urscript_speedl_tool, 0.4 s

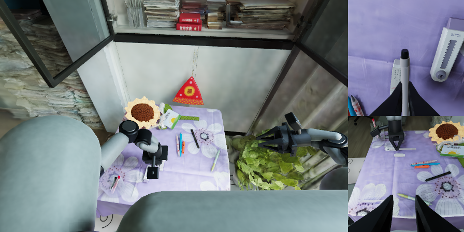R 312 465 325, -91 38 14, 15 0 99, 26. L -70 651 337, 7 100 -1, -100 7 0, 7. Base. Camera 692, 0 72 70, 100 0 0

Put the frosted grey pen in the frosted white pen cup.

speedl(in_tool([0.000, 0.000, 0.000, 0.00, 0.00, 0.00]), a=5) # right
rq_move(182) # right
speedl(in_tool([0.016, 0.027, -0.094, 0.32, 0.32, -0.49]), a=5) # left
rq_move(255) # left
set_base([0.000, 0.000, 0.000])
